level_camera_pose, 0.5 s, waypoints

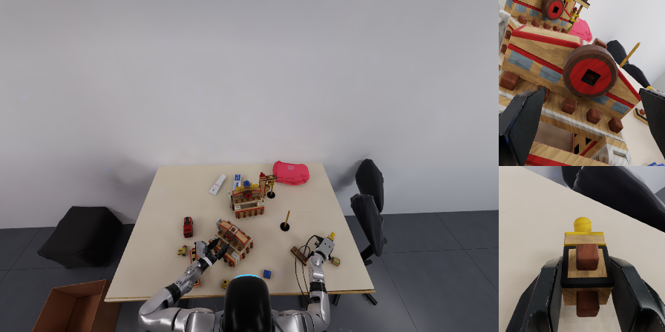R 398 954 406, 65 26 72, 75 -1 -67, 31. L -115 874 366, 64 1 77, 67 -50 -55, 72. Camera 1004, 0 72 70, 100 -1 0
R600739351565526572575499433031 L471718342564501577567450445072

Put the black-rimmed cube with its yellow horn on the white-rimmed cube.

R600737351565526572574500433000 L471719342564501577567450445072
